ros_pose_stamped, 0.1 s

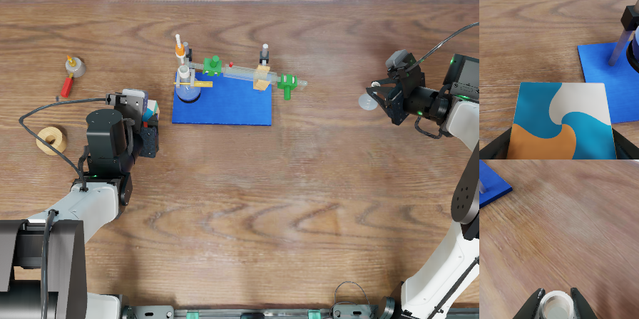R 475 -264 80, 56 63 -54, 71 -70 -7, 18. L 401 224 95, 81 -12 -57, -15 -99 0, 51. Camera 31 33 906, 32 -1 -95, -1 -100 1
right_pose: {position: {x: 0.4753, y: -0.2641, z: 0.0797}, orientation: {x: -0.815, y: -0.325, z: -0.428, w: 0.216}}
right_gripper: {position: 0.0179}
left_pose: {position: {x: 0.4014, y: 0.2240, z: 0.0950}, orientation: {x: 0.883, y: -0.067, z: 0.464, w: 0.033}}
left_gripper: {position: 0.0509}

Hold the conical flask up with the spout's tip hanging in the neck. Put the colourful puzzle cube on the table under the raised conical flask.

right_pose: {position: {x: 0.4762, y: -0.2311, z: 0.1014}, orientation: {x: -0.765, y: -0.403, z: -0.443, w: 0.237}}
right_gripper: {position: 0.0000}
left_pose: {position: {x: 0.3793, y: 0.1936, z: 0.1036}, orientation: {x: 0.885, y: -0.063, z: 0.461, w: 0.036}}
left_gripper: {position: 0.0090}
